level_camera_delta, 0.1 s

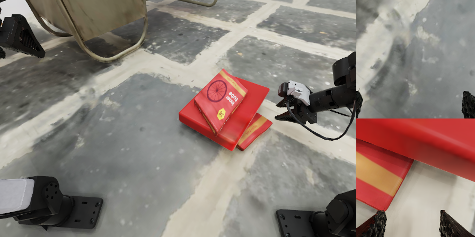R 344 402 324, -45 82 35, 36 -19 91, 51. L -356 158 310, 1 90 44, 100 1 -4, 94. Camera 462, -2 80 60, 100 3 0

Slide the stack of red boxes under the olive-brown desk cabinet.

R489528474485501504499 L500500500
